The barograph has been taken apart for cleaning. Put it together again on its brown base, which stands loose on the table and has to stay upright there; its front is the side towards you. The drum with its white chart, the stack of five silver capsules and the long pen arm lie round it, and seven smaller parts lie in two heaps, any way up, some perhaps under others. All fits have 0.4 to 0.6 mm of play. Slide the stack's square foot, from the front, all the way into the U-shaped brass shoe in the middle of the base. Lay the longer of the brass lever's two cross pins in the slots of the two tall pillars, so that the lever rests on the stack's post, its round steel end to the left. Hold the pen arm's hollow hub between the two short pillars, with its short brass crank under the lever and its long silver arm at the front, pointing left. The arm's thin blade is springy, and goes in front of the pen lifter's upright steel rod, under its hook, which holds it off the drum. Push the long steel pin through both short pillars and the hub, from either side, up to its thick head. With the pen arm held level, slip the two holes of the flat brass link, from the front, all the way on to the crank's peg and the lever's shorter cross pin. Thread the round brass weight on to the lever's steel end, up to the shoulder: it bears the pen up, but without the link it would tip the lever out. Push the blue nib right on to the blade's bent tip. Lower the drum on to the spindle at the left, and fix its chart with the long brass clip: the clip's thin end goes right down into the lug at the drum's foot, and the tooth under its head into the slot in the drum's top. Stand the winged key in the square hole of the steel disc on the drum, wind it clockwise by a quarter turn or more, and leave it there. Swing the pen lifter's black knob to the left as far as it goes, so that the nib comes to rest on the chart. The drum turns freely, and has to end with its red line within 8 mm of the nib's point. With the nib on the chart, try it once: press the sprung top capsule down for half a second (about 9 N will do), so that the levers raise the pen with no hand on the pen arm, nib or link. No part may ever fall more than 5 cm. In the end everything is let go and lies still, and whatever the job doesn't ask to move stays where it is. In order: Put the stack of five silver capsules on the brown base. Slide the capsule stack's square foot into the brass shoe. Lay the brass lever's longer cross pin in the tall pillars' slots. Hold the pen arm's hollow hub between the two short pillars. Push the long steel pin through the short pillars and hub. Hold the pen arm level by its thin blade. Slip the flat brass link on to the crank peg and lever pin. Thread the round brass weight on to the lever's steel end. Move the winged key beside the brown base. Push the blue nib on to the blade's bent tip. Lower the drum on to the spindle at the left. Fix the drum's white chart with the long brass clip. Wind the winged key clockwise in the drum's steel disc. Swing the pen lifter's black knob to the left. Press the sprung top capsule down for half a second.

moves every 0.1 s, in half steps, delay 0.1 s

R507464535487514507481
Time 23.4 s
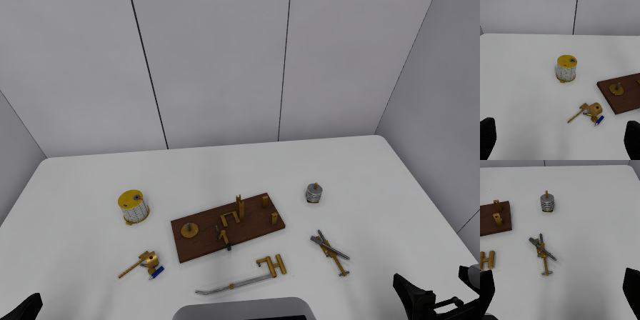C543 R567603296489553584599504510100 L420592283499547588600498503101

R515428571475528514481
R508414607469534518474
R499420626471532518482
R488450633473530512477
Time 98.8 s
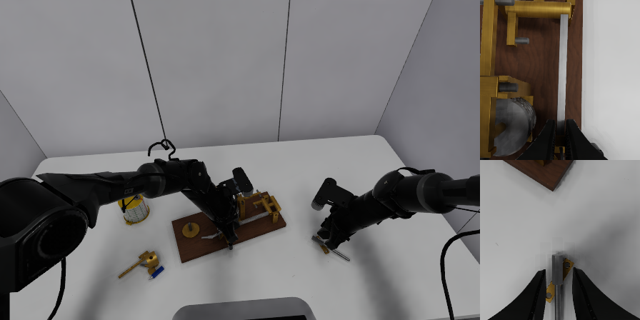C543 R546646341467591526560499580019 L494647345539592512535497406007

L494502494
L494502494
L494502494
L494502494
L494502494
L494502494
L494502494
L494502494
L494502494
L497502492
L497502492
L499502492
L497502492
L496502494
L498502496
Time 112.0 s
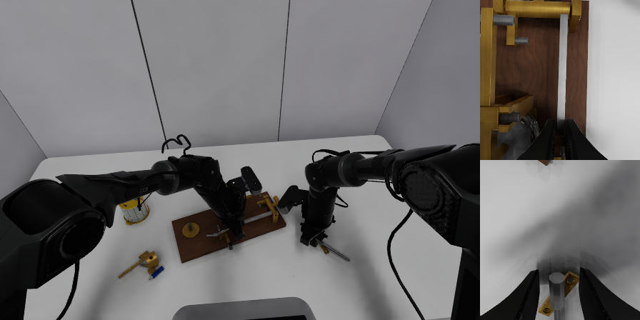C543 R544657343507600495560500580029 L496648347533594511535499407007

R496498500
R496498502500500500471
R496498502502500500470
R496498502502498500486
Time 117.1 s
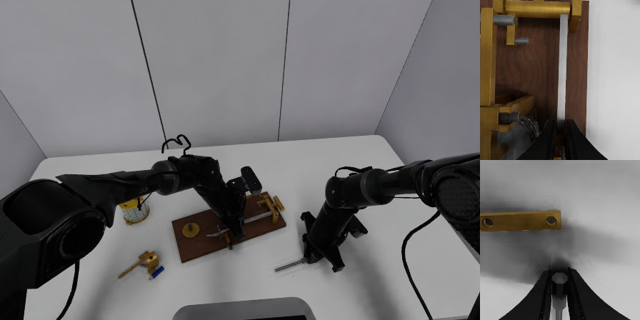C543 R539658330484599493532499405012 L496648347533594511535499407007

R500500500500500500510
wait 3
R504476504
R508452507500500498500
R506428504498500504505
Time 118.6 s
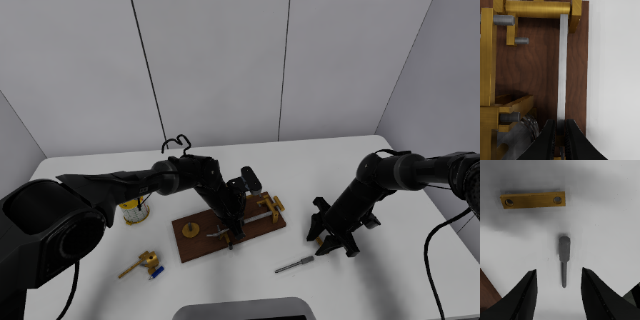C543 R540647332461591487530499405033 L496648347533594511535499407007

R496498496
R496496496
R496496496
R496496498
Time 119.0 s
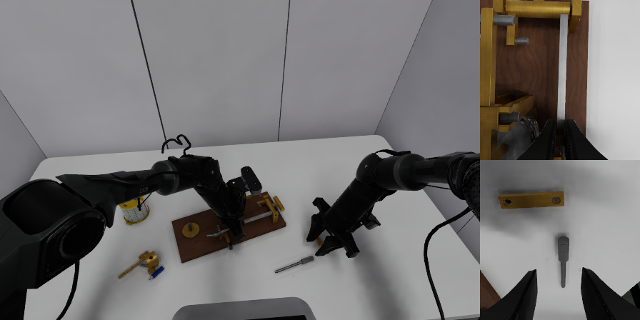C543 R540647331461591486530499405033 L496648347533594511535499407007

hold
hold
hold
hold
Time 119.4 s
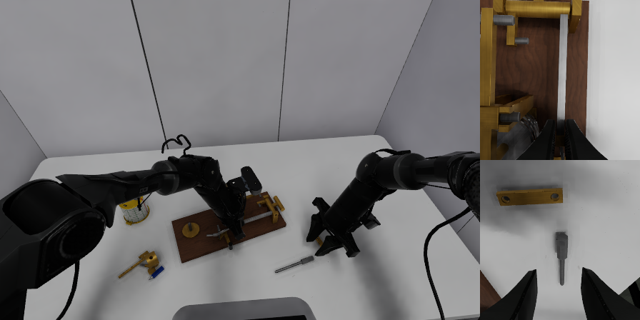C543 R539647331461591486531498405033 L496648347533594511535499407007

hold
R494520496502498498500
R489536491
R487544491502496498500
R492534493
R494528496
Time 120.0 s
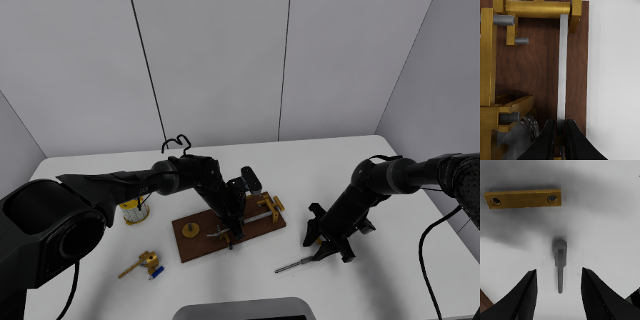C543 R538651330461591485532498405033 L496648347533594511535499407007

R496526496
R496528496
R498526496
R498522500
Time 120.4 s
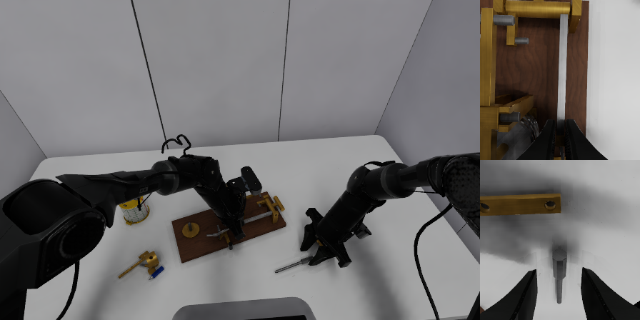C543 R537655329461591485532498405033 L496648347533594511535499407007

R500522500
R500520500
R502514500
R502506500
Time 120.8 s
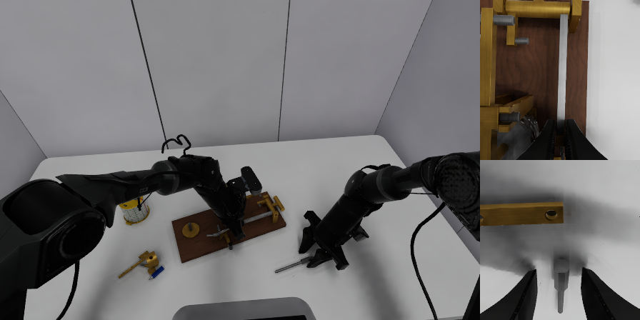C543 R536658329461591485532498405033 L496648347533594511535499407007

R502504498
R502504498
R502504498502498500467
R502504500502498500467
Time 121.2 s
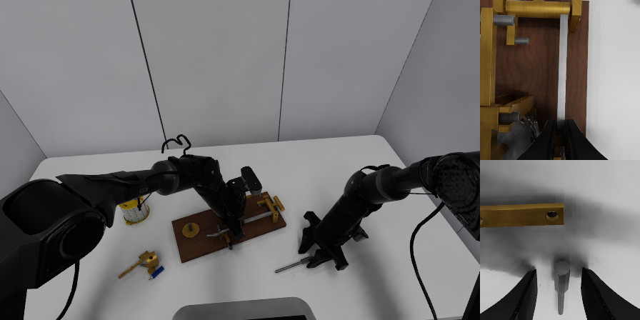C543 R536658329461591485532498405025 L496648347533594511535499407007

R502502500500500500483
R502502500500500498490
R502502500500500498491
R502502500500500498491
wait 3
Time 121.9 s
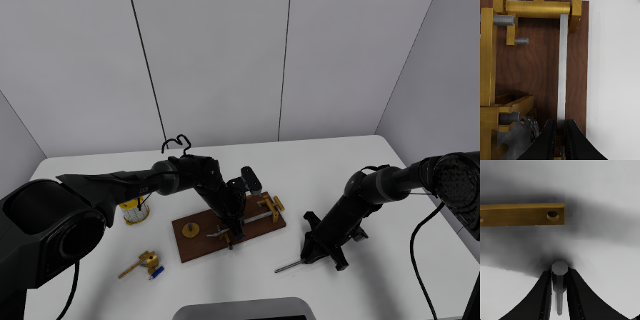C543 R536658329461591485533499406010 L496648347533594511535499407007

hold
R504468500498506502491
R506432500496512504491
R493436487481534513491
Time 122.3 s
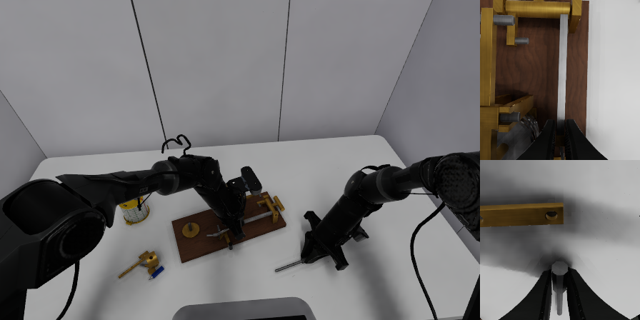C543 R536656329461591486531498405010 L496648347533594511535499407007

R478454474468554522491
R468478472458568525491
R466488473454572527491
R467486484456572527491
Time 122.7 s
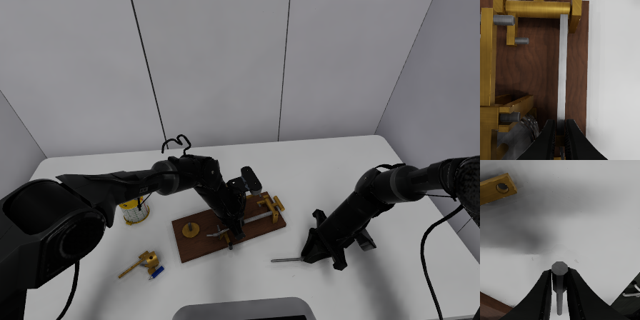C543 R534651326450585485503485401010 L496648347533594511535499407007

R471484490456572527491
R472480498458572527491
R476480502458572527491
R479480508458572527491
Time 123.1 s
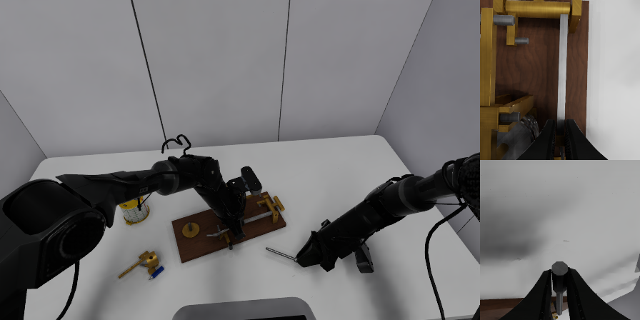C543 R530650325436576491468462413010 L496648347533594511535499407007

R483478511458572529491
R487478517458572529491
R491478519458570529491
R494480526462568527491
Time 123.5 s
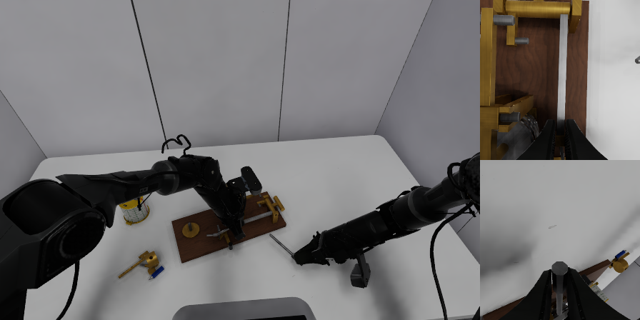C543 R529649326426568503443441443010 L496648347533594511535499407007

R498480528464564527491
R491484533476546520491
R487490539487528513491
R486490529495514508491
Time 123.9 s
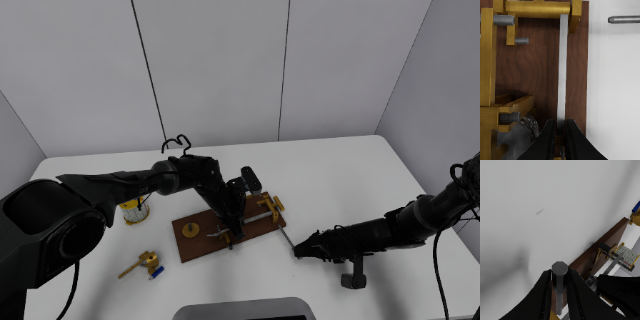C543 R529649330424563515436428474010 L496648347533594511535499407007

R490490521500506506491
R495488514502504506491
R495488512502502506491
R495488512502502506491
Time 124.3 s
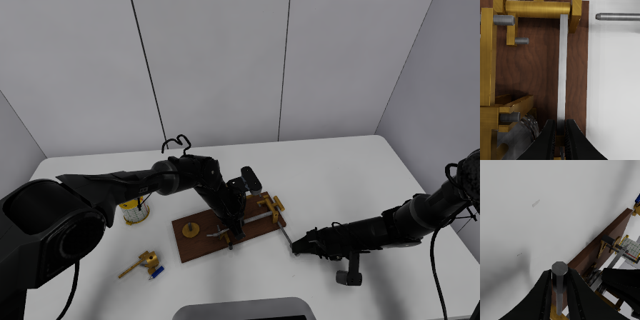C543 R528649331424562516435427478010 L496648347533594511535499407007

R495488512502502506491
R495488510
R494490506
R496494502
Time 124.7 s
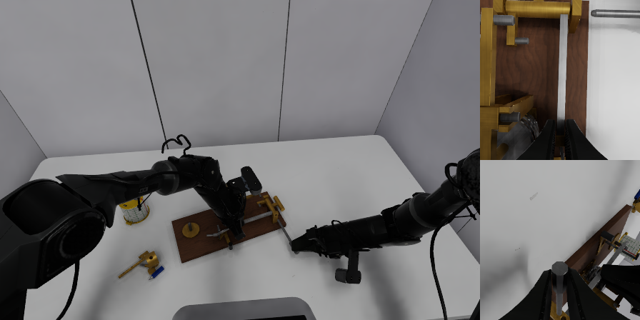C543 R528648333423562517436426478010 L496648347533594511535499407007

R498496500
hold
hold
hold
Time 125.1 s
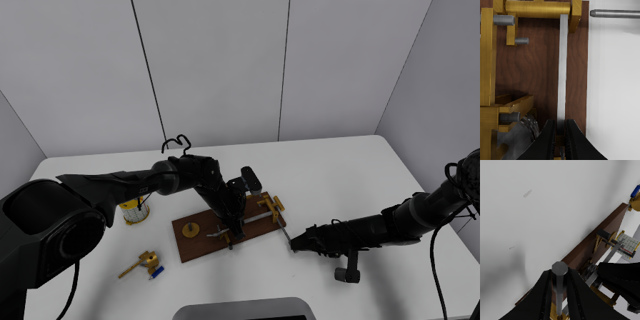C543 R527648333422560517437425478010 L496648347533594511535499407007

L500492496502502502494
L502484494502504504494
L500492496502502502494
L500498498500500500494
L500496498
L500496498
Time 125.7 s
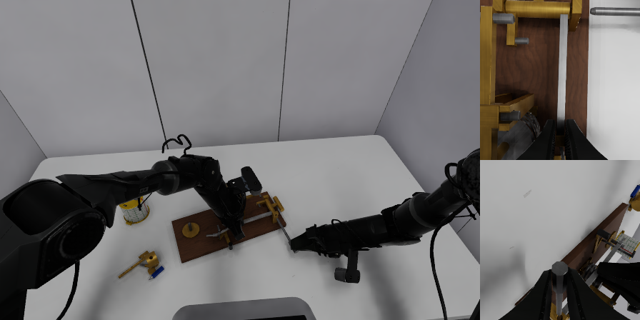C543 R527648333422560517437425478010 L496648347532594511535499406007

L500496498
L500496498
L500496498
L500496498
L502496498
L502496498
L502496500
L502496500
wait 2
R500498504
R498498506
R498498506
R498498504
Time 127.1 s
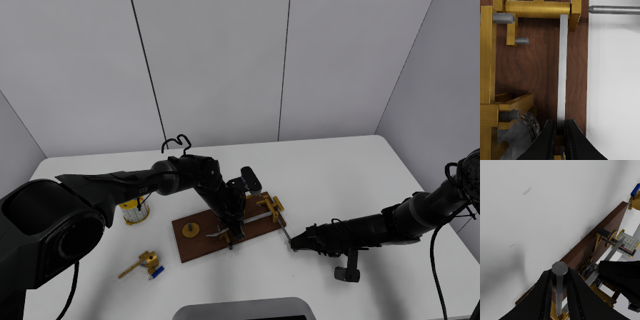C543 R527647333422560518437425478010 L496648347532594511535499406007

R498500502
R498500502
hold
R498500502
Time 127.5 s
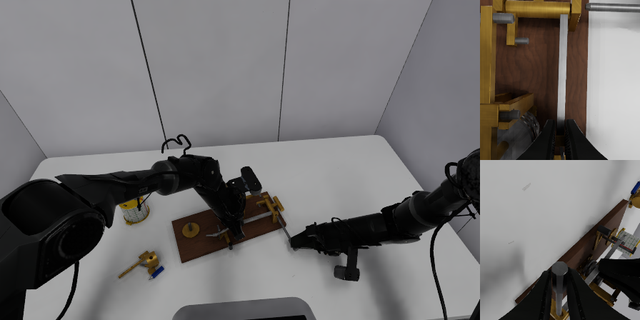C543 R527647334422560518437425478010 L496648347532594511535499406007

R496502502
hold
hold
hold
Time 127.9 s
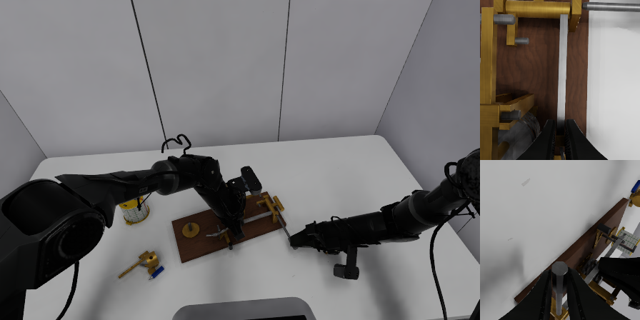C543 R527647334422560518437425478010 L496648347532594511535499406007

R498502500
R498502502
hold
hold
R500500502
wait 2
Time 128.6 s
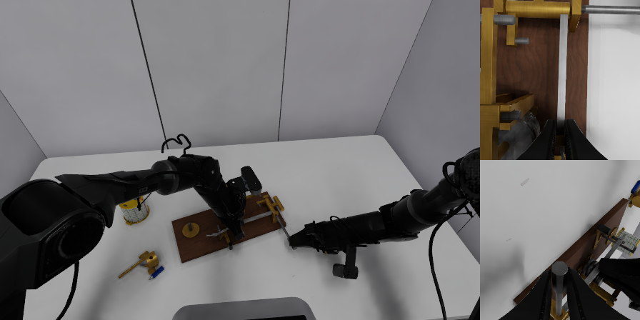C543 R527647335422560518437425478010 L496648347532594511535499406007

R500502502
R500502504
hold
hold
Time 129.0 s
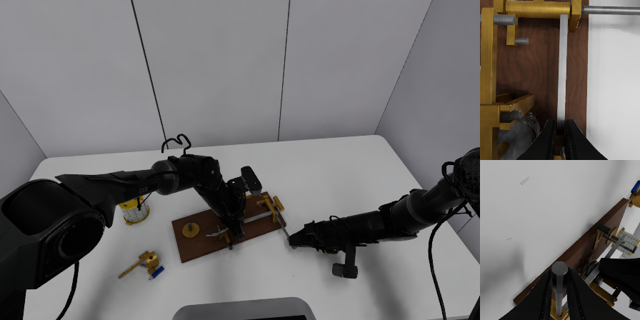C543 R527647335422560518437425478010 L496648347532594511535499406007

R500500502
hold
R500500504
R500500506
R500500506
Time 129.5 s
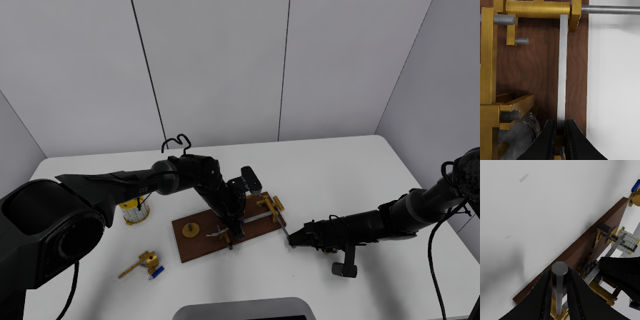C543 R526647335422560518437425478010 L496648347532594511535499406007

R497500510
R497500516
R497500514
R497500516
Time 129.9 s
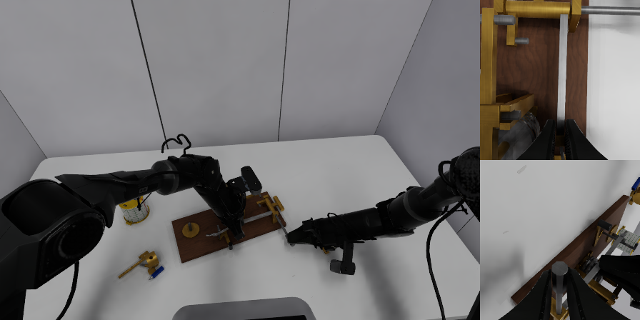C543 R526647337422560517438425478010 L496648347532594511535499406007

R495500516
R497500516
R497500516
R497500516
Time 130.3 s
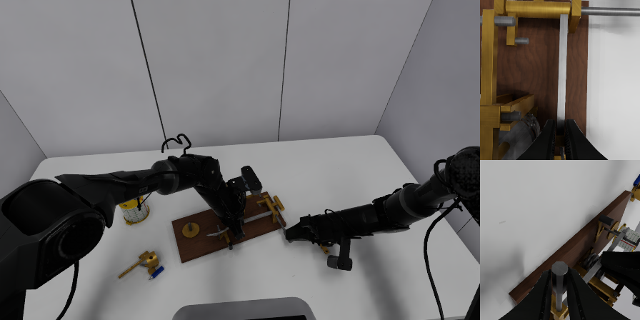C543 R525647339422560517437425478010 L496647347532594511535499406007

R497500514
R497500516
R495500516
R497500516
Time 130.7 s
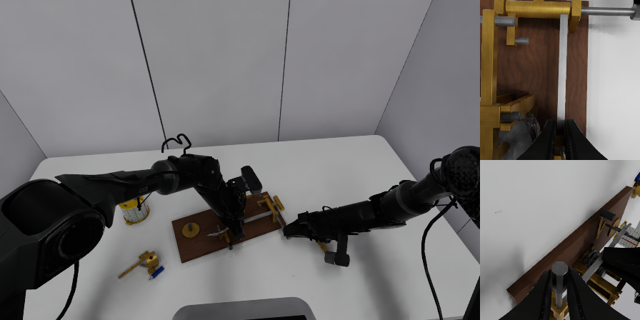C543 R524647341422560517438425478010 L496647347532594511535499406007

R497500516
R497500516
R497500514
R497500516
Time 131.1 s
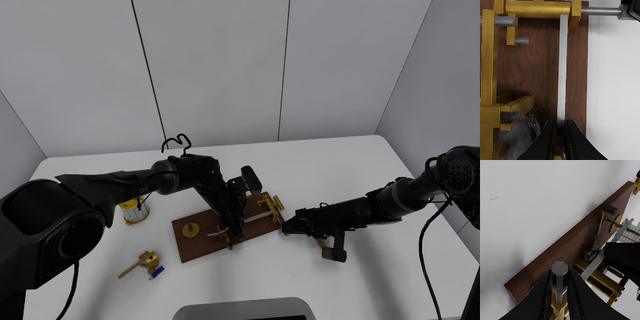C543 R523647344422560517437425478010 L496647347532594511535499406007

R495500518
R497500516
R497500516
R497500516
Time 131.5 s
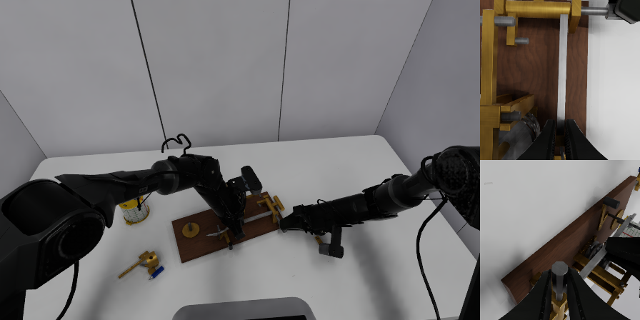C543 R522647346422560517437425478010 L496647347532594511535499406007

R497500516
R495500516
R495500518
R495500518
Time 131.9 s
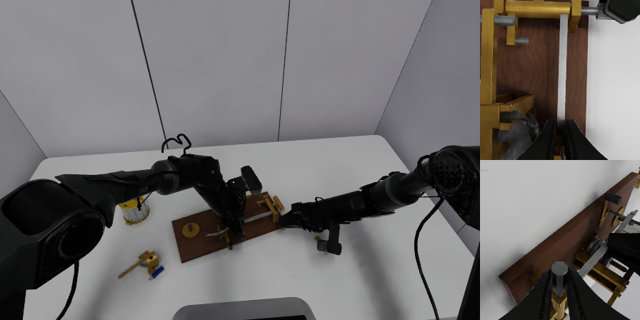C543 R522647348422560517438425478010 L496647347532594511536499407007

R497500518
R495500520
R500500500500500500491
R500500500
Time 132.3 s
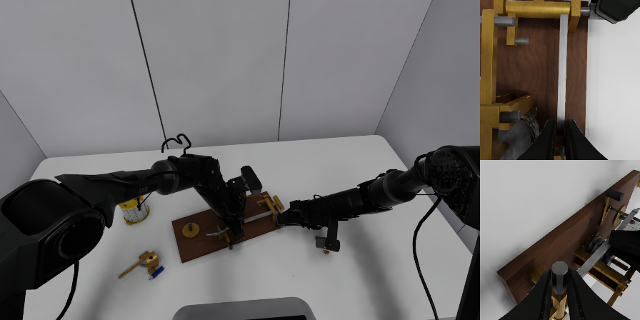C543 R521647349422560516437426477010 L496647347532594511536499407007

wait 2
R504500502
R506500504502504498490
R508498505
R508498505502506500490
R503498508497504510490
R497498510495502518490
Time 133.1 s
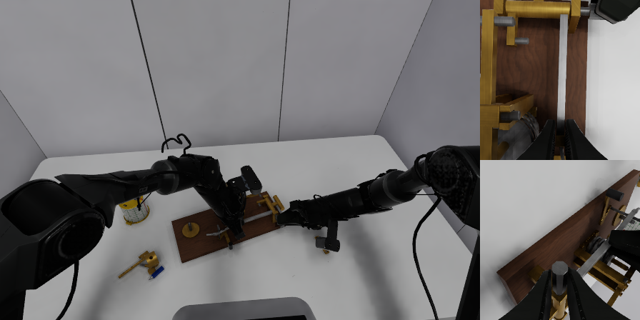C543 R521647349422560516437425477010 L496647347532594511536499407007

R498498504498500506490
R496500498503500490490
R498500498505500480490
R500500498508500477490
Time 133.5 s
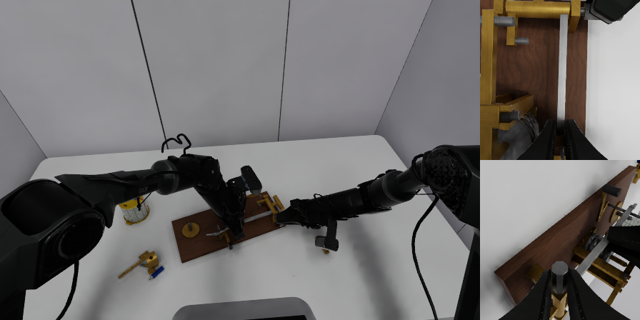C543 R521647350421559517439424477011 L496647347532594511536499407007

R502500504503502492490
R501498508498502506490
R501498508497502512490
R500498506495502516490
